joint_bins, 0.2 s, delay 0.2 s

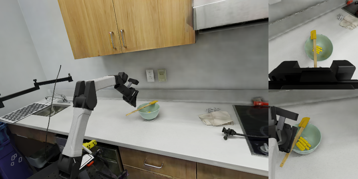R joints 29 129 121 -47 18 25, 492 228 139, 63 -1 -78, -3 -100 -1, 38. Camera 33 -554 558, 50 80 -32, 81 -57 -16

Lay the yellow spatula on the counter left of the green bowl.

128 130 127 131 128 128 133
